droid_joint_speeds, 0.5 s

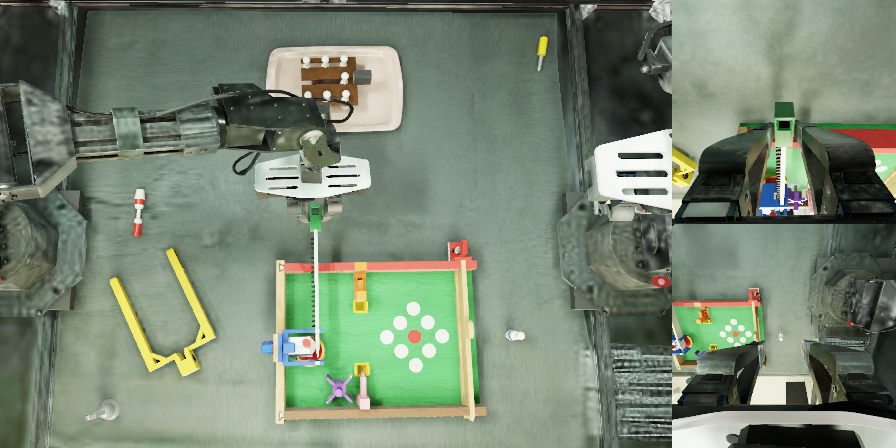R joints -2 -32 9 1 112 89, 0 -297 337, -1 0 -100, 0 -100 0, 35. L joints 13 26 -3 -17 70 -73, 43 13 76, -28 -3 -96, 4 -100 2, 16. Camera -116 -4 858, 18 -2 -98, 0 -100 2

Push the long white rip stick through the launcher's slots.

[0.00, 0.00, 0.00, 0.00, 0.00, 0.00, 0.29, -0.03, -0.01, 0.02, 0.00, -0.02, -0.03, 1.00]
